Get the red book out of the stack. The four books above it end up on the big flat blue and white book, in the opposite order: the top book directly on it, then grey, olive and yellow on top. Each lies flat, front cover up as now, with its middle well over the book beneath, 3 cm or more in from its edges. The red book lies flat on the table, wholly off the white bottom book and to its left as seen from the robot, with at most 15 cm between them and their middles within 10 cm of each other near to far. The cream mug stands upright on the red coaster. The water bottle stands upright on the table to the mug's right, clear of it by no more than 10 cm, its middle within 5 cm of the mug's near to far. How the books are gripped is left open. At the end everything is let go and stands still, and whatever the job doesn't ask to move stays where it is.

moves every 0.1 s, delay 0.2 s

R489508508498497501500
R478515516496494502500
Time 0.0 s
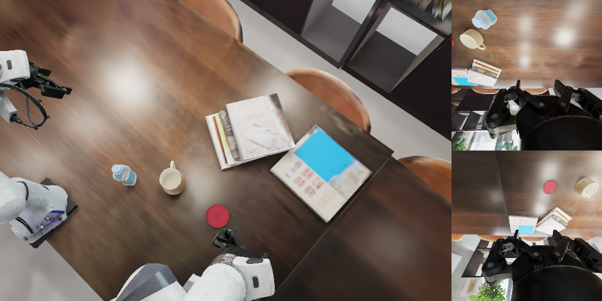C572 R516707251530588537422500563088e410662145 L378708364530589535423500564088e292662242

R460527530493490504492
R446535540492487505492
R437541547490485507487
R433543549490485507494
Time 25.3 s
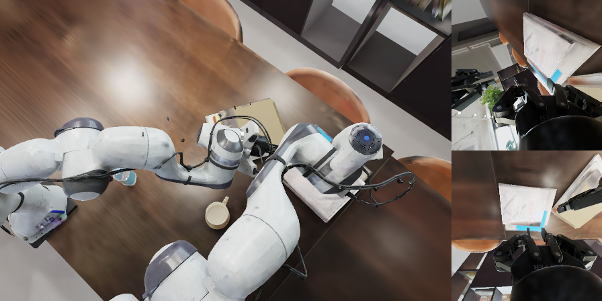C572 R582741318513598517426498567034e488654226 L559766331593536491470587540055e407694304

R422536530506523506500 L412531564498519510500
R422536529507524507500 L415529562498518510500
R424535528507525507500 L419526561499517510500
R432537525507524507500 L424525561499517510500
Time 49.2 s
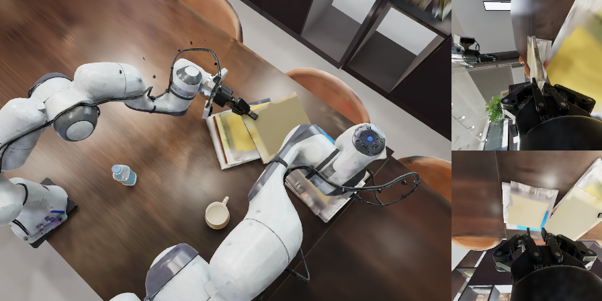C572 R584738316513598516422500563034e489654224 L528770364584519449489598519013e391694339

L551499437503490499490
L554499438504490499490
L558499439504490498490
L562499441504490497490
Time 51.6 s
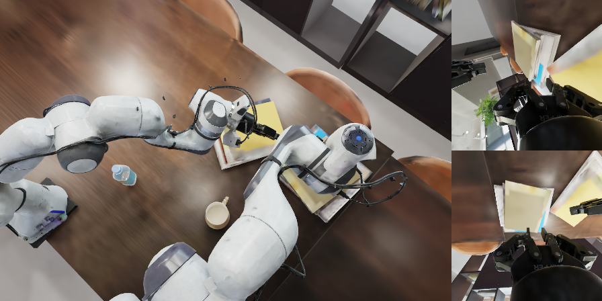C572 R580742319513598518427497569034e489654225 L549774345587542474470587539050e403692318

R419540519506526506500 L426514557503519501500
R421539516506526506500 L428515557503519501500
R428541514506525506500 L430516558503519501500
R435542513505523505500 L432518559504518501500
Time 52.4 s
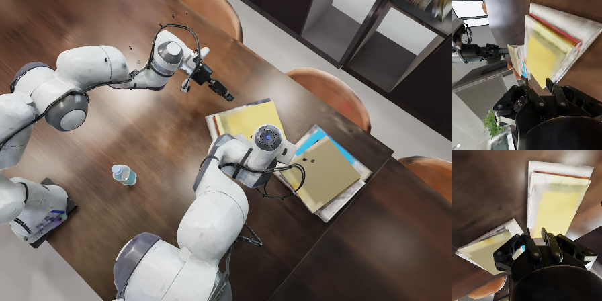C572 R534773335511597524469481593034e478652232 L504775386575539448485588544050e384690344

R507548502 L502562488504506502500
R509541502 L504553486504506502500
R508530504 L503537491504505502500
R508522505 L501525497505504501500
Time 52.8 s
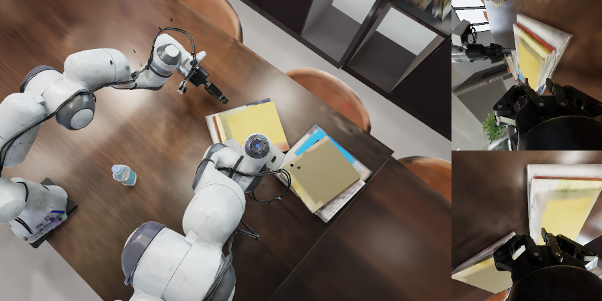C572 R530788335511596524474479594034e479657238 L500787387573539444487589544050e384699347

R508512506 L500518501505503501500
R508506506 L498516502505503501500
R508502505 L498517501505503502500
R507502505 L497518501505503502500
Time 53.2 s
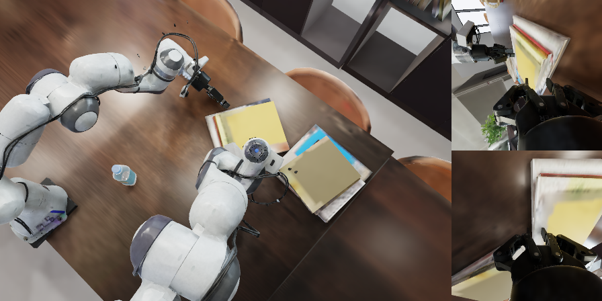C572 R530795335510597524475479595034e481661241 L502791386573539443487589544050e385702347

R506502504 L497517500504503502500
R503502503 L499513500503502501500
R501502501 L500508500
R500502499 L501504500
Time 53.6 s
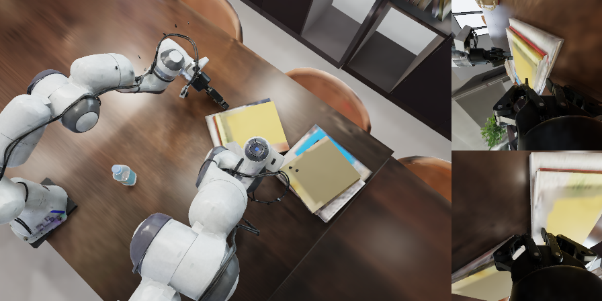C572 R532794336512596524475479595034e481661242 L501794386571541443487587547050e385704347

R500502498
R499502498 L500498500
R499502498 L499497500
R499502498 L499498500
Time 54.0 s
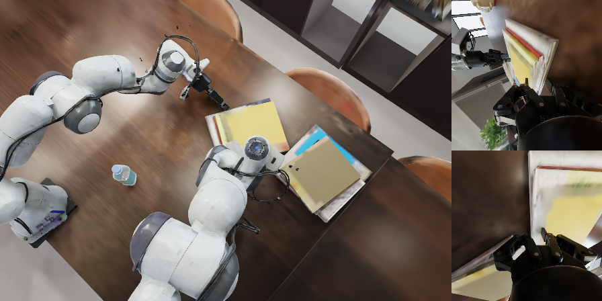C572 R532794336512596524475480595034e481662242 L501796386571542443488587548050e385706347

R499502498 L499499499
R499502498 L499499499
R499502498 L499499499
R499502498 L499499499
R499502498 L499499499
R499502498 L499499499
R499500502504500502500 L499499499
R498497506507500503500 L499499499
R497496510509499503500 L499499499
R496495515510498502500 L499499499
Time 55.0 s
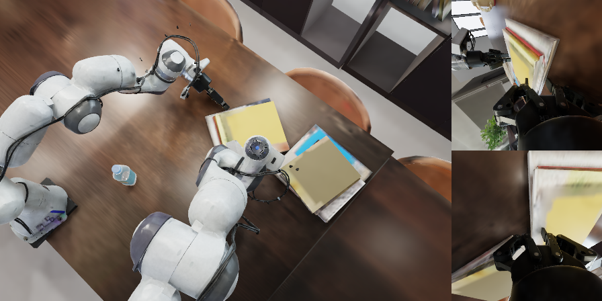C572 R532795336512596524476479595034e481662242 L501795386571542443488587549050e385706347

R495495518509498500500 L499499499
R494494521507498499500 L499499499
R493494523505498499500 L499499500
R492494528505498499500
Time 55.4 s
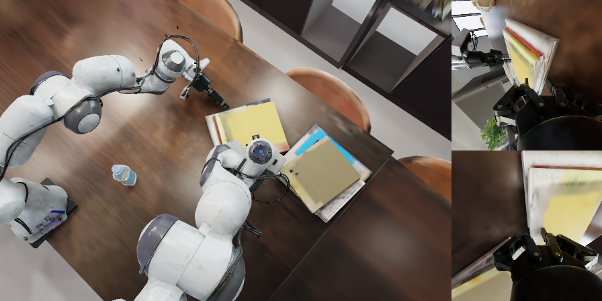C572 R532795338509595529478474594034e484663241 L501796386571542443488587549050e385705347

R491494533505498499500
R490494536504498499500
R490494537504499499500
R491494536504499499500
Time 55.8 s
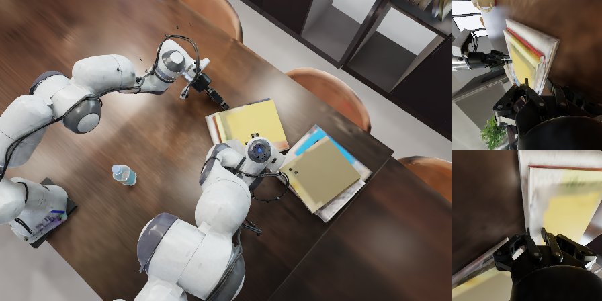C572 R532795340509595530477473594034e484663242 L501795386571542443488587549050e385705347

R492494535504499499500
R492494534503499499500
R500500500500500500500 L500500500
hold
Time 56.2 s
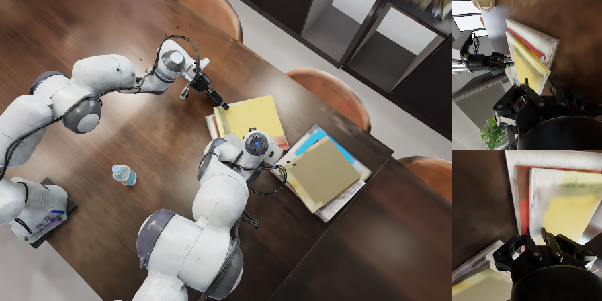C572 R530795346509595530476473593034e483665245 L501795386571542443488587548050e385705347

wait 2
R499497503502500499500
R498495507504500499500
R497495511504500499500
R497494516504500499500
R496494521504500499500
R495494526504500499500
R495494526504500499500
R495494525504500499500
R496494522504500499500 L500498501497500499500
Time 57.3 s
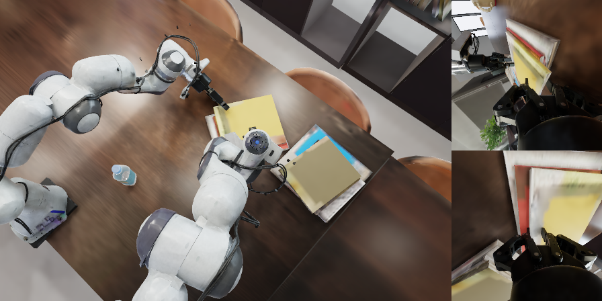C572 R529795347509595530476473593034e483666245 L501795386571542443487587548050e385705347

R496494520504500499500 L500495501493500498500
R496494519504500499500 L500493502490500497500
R496494519504500499500 L500491503488500496500
R498487512504500499500 L502488505489500495488
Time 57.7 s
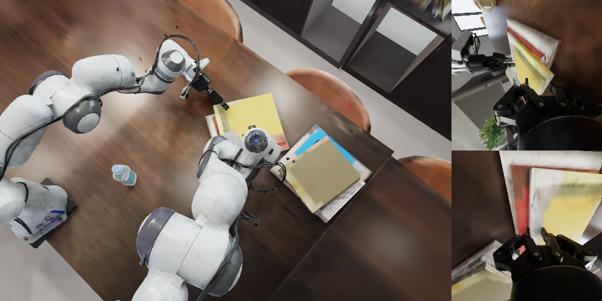C572 R529795348509595530476472593034e482666246 L501795386571542443487587547050e385705347

R501480502503500499500 L504483504489500494488
R504459494 L507473501487501493460
R507438489502499499500 L510464498483501492468
R523423478499493497500 L511463498484501492463
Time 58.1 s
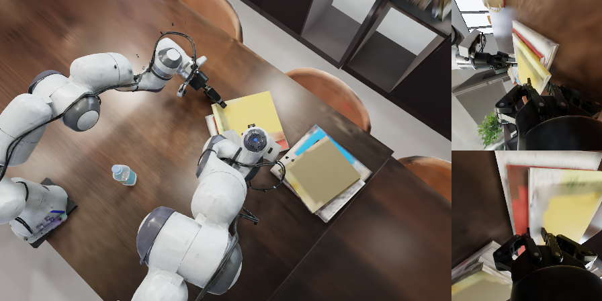C572 R529794350509594532476471593034e482666246 L498794387571537440486591539038e383707350

R535415466497487496500 L511466496485501492479
R549418454494481495500 L510472498490500493485
R559427447492478495500 L509475500494499494487
R563436446491477494500 L509462502496499495488
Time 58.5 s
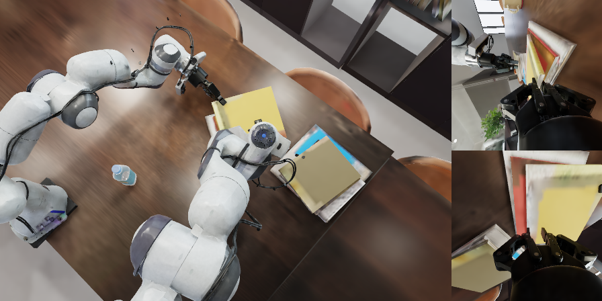C572 R536779347511594532470473591034e482660240 L498785386572526435489596527013e381707351

R563442449491476494500 L508445502496499495488
R562444452491476493500 L508434501496499495488
R561444454490475493500 L505430500496500495490
R561444454490475493500 L502445499496500495490
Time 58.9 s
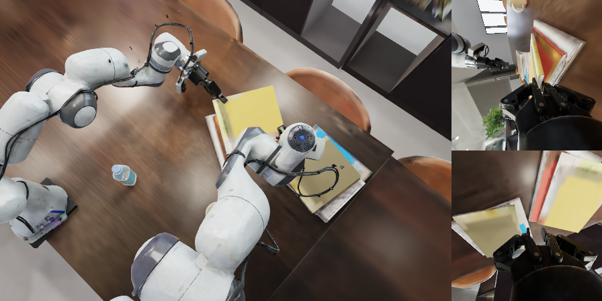C572 R557761334510596526450482585034e484654230 L500779387572525435490596526013e381705351

R562443454490476492500 L501460498496500495490
R555450458491479493500 L500474497496500495490
R548457463492482494500 L500482498496500495490
R531472474494488495500 L501483499496500495490
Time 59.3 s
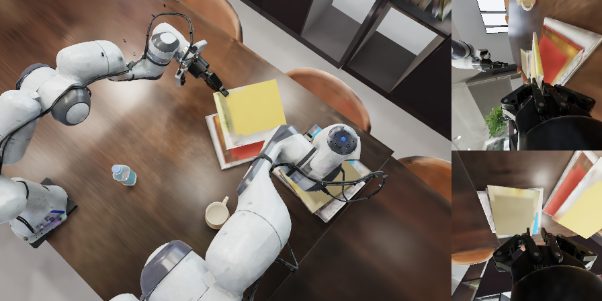C572 R575747323511597521432492572034e488654226 L500768387572526436490596527013e380698350

R518484484495492497500 L503481500496500495490
R509493489496495498500 L503480501497500494490
R505496490496496498500 L503483500497500495490
R505495490497497498500 L502489501499500496490
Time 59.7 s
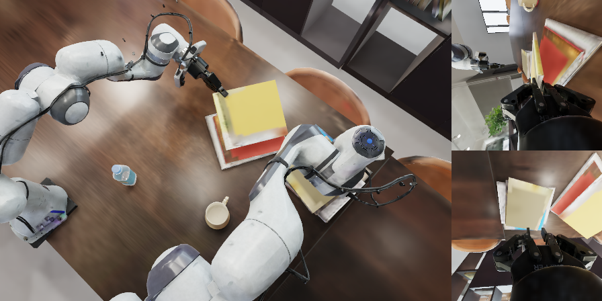C572 R583739318512597519425496565034e490654224 L500767386572524435490596525013e380697350

R504493490497497498500 L502495500
R503492491498497499500
R502493492 L501502500
R501495494 L501503500
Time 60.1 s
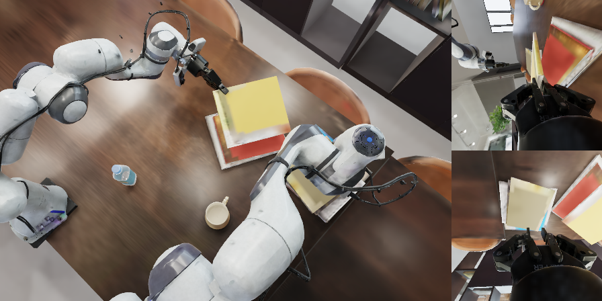C572 R584740317512598518423498564034e491655224 L500763387573520435493597523013e379696350

R499497496 L500503500
R497498498 L500503500
R496499499 L500503500
R497499499 L500503500
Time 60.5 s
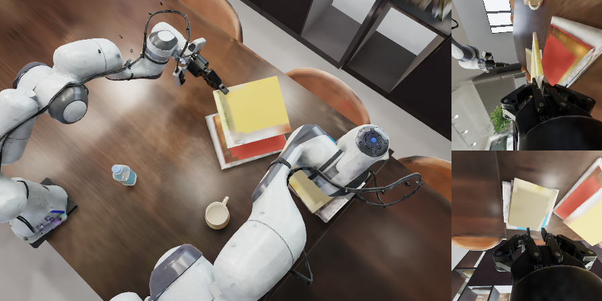C572 R586738316513598517422499563034e491655224 L501763386573520435494597523013e379696350

R497499498 L500503500
R498500498 L501502500
R498501498
R498502498
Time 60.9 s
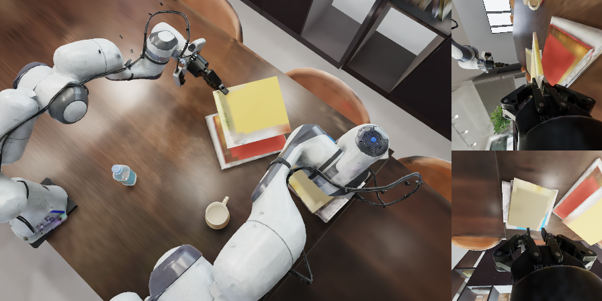C572 R585738316512598517422499563034e491654223 L500763386573520435494597523013e379696350

R499502498
R499501499
hold
hold
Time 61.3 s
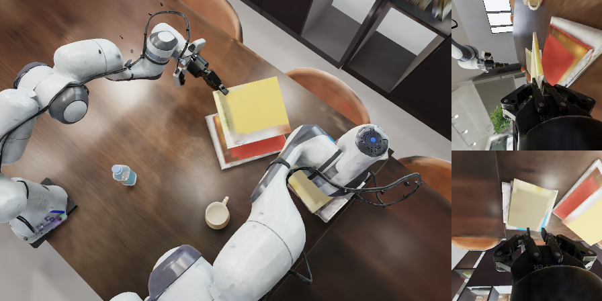C572 R585738315512598517422499563034e491654223 L500764386573520435494597523013e379697350

hold
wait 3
L511501489500498501490
L521501477500496501490
L538502458500492501490
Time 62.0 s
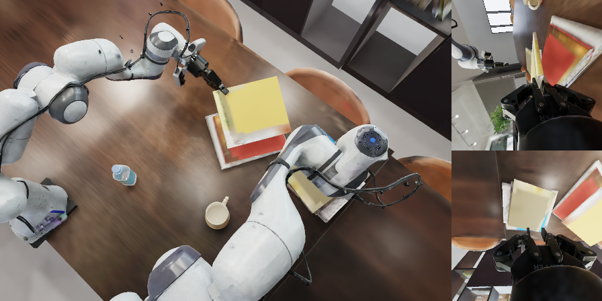C572 R585738315512598517422499563034e490654223 L501764386573520435494597523013e379697350

L549503442500490501490
L553502431501489502490
L551501426501488503490
L548500427501488503490
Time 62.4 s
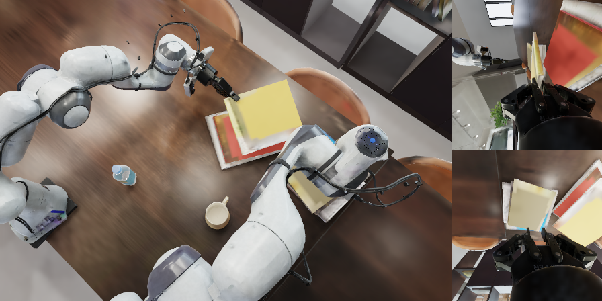C572 R585738315512598517422499563034e490654223 L514764377579518441494598521013e384695346

L545500431502488503490
L543500434502488503490
L544500436502488503490
L546500437502489502490
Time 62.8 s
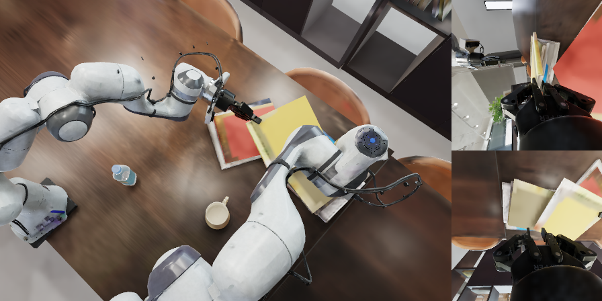C572 R585738315512598517422499563034e490654223 L533765355586518452491598519013e391690336

L548500437503489502490
L551501440503489501490
L556503443503488500490
L547512458503491500490
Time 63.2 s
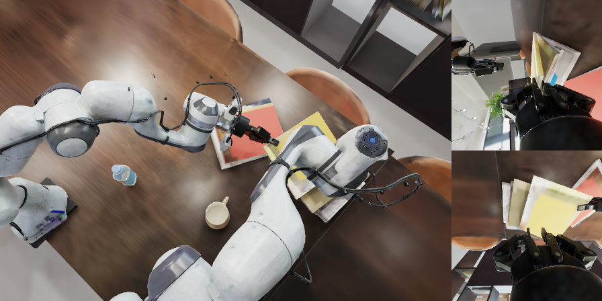C572 R585738315512598517422499563034e490654223 L548765334591519463486598517013e398689325

L537521473503493499490
L523527493510496504520
L514529507516497508520
L508528513522498514536
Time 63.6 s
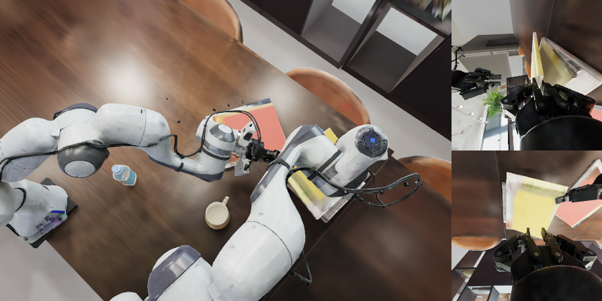C572 R585738315512598517422499563034e490654223 L560768317593521470483597516013e405696315

L504529510526499519526
L498523511522499516516
L492516515517499511500
L485509523511499506500
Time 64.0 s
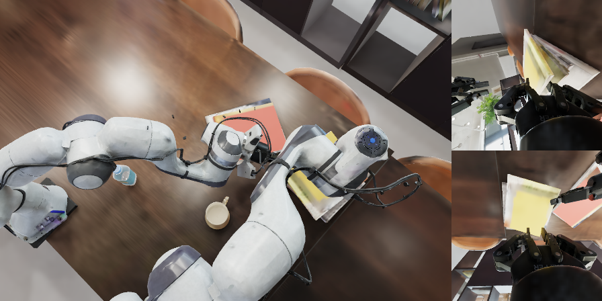C572 R585738315512598517422499563034e490654223 L562775319590536475472591531047e408702309

L478505533508500505500
L471495542507502504500
L464486545506504504500
L449489554505509504500
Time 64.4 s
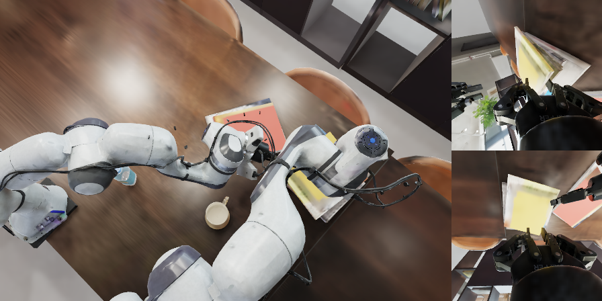C572 R585738315512598517422499563034e490654223 L562777321589541479468587536049e409702306

L433499561505514504500
R487509505500505500500 L419514566504517506500
R475518510501509501500 L412523568504518506500
R454531518502515502500 L410527565503518507500
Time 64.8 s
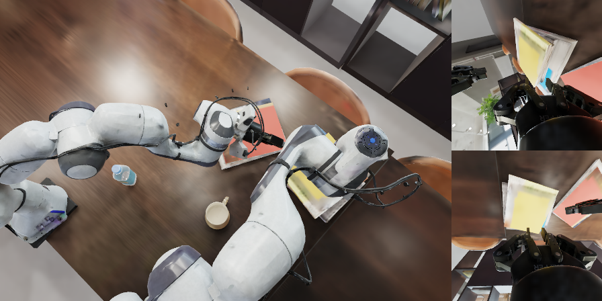C572 R585738315512598517423499563034e490654223 L553771339588539475472588539049e403693317

R438540522503518503500 L413526561503518506500
R428544522503521504500 L416526558503518506500
R423544519503523504500 L419525558503518506500
R424543517503524504500 L420526559503517506500
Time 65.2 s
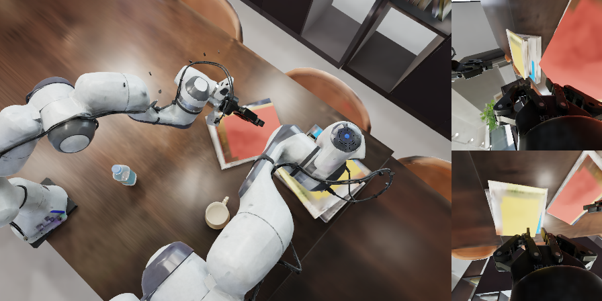C572 R572748324512598519433494574034e487654226 L531774362583539460479588542049e393687331

R426542516503524503500 L422527561503517505500
R431544515502523503500 L435535553503515505500e480535537
R436545515502522502500 L447544545503514505500e485547533
R451548512501517501500 L468556523502510504500
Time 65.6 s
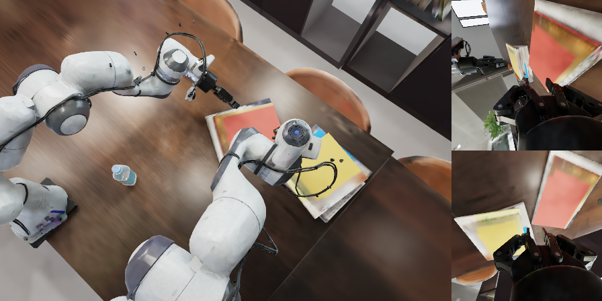C572 R548764333511597520455487588034e481653230 L508775380575539447485588545049e386689341

R466552510501512501500 L486563504502506504500
R485557507500507500500 L497561491503504504500
R499559505500504499500 L500554486503504505500
R507552503 L498539492504503505500
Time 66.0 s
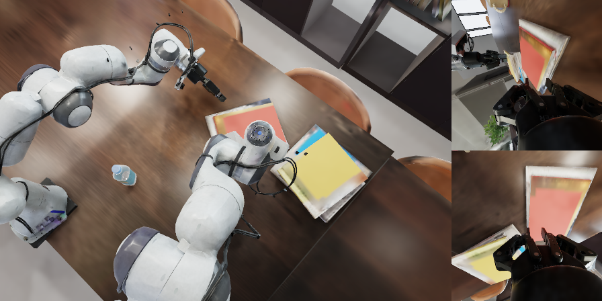C572 R531776337511597520471484594034e477653235 L498783389572539442489589545049e382697349

R508543503 L496528499505502505500
R507532504 L494521503506501505500
R507522506 L493520504506501505500
R506512507 L492520502505501506500
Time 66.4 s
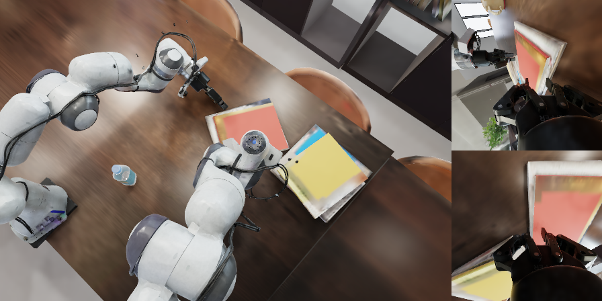C572 R529793336512597520474483595034e480661242 L500791385571537440490589544049e383704349

R506506507 L491521501505502506500
R506503507 L492519500504502505500
R506503506 L494514499503501504500
R506503506 L497508499
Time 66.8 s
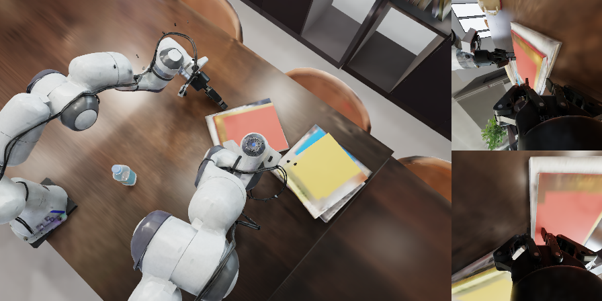C572 R530797336512597520475483595034e481663244 L499793385570540441489588546049e384704349

R505503505 L498504499
R504503504
R502503502
R501503500
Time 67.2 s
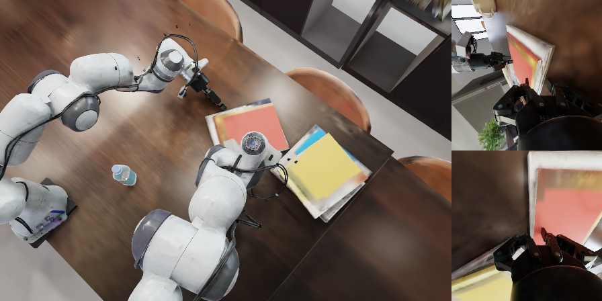C572 R531797338513597520474484595034e481664244 L498796385568543441487587548049e384705349

R500503498
R499502498
R499502497
R499502497
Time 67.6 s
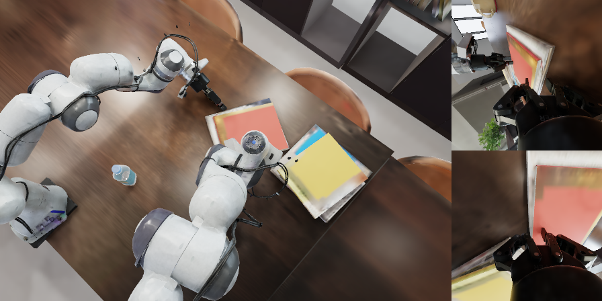C572 R531797338513597521473483595034e481664245 L498796385568543441487587548049e384705349

R499502497
R499502498
R499502497
R499502498
R498500501503499501500
R498498504507499502500
R497497509509499503500
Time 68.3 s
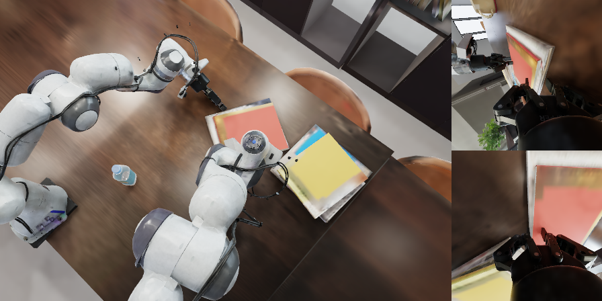C572 R531797338513597520474484595034e481664245 L498796385568544441487586549049e384705349

R496495513511499503500
R494495517509499503500
R493495519507499502500
R491495522505499502500
